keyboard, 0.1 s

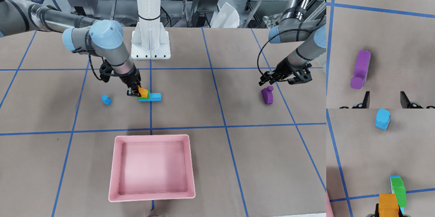R -86 572 347, 21 98 -2, 9 0 100, 31. L 588 602 441, -1 100 3, -99 0 -16, 59. Camera 707, 4 91 42, 100 -5 0

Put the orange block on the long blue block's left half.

R> d11 f5 w5 x31 L> d6 f4
